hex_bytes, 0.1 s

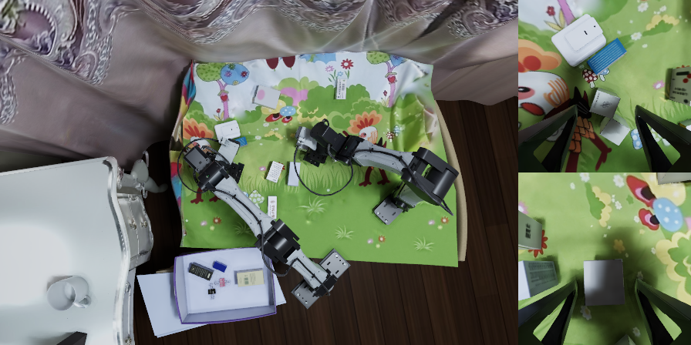R 169 1269 197, -45 88 16, 35 1 94, 81. L -109 1216 127, 13 94 31, 94 -2 -34, 80. Camera 1288, 0 100 8, 100 0 0

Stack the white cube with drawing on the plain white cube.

8008008008008008002C07F67FE8158008008002CE
